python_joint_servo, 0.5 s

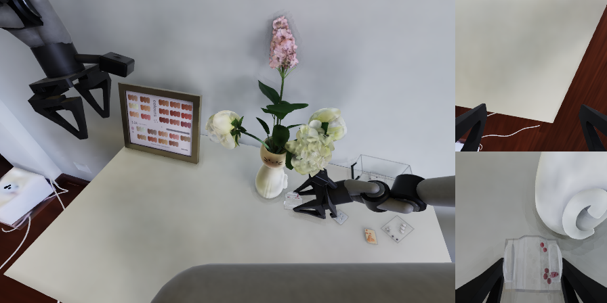R joints -51 56 -92 -83 39 -26 -30, 404 -133 26, 14 80 -58, 98 -18 0, 51. L joints -109 66 -100 -88 28 9 -87, 399 312 313, -21 -15 -97, -98 -2 22, 86. Torso joints 589. Base. Camera 65 61 575, 70 0 -72, 0 -100 0
right.servo_j([-0.892, 0.974, -1.608, -1.444, 0.681, -0.452, -0.526])
right.gripper.move(0.051)
left.servo_j([-1.894, 1.151, -1.740, -1.534, 0.494, 0.152, -1.524])
left.gripper.move(0.086)
torso.move(0.589)
base.move(0.000, 0.000, 0.000)

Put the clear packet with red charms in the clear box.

right.servo_j([-0.961, 1.060, -1.624, -1.505, 0.705, -0.448, -0.562])
